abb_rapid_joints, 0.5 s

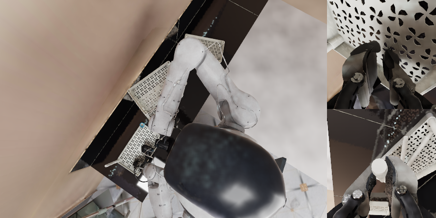R joints 26 -65 -34 -125 -1 -4 68, 241 -107 190, -3 -10 -99, 98 17 -5, 10. L joints 86 -59 -40 -117 115 -26 -73, 310 173 56, 56 12 -82, -82 -1 -57, 3. Camera 210 -18 1196, 8 -16 -98, -91 -42 0
T_ROB_R: MoveAbsJ [25.9,-64.8,-34.3,-124.9,-1.2,-4.0,68.1], vmax, fine, tool0;
T_ROB_R: g_MoveTo 10.3;
T_ROB_L: MoveAbsJ [86.3,-58.5,-40.2,-116.8,114.7,-26.5,-72.9], vmax, fine, tool0;
T_ROB_L: g_MoveTo 3.4;

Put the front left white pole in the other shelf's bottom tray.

T_ROB_R: MoveAbsJ [23.2,-66.9,-38.9,-122.2,-6.1,-2.5,68.8], vmax, fine, tool0;
T_ROB_R: g_MoveTo 0.0;
T_ROB_L: g_MoveTo 2.7;
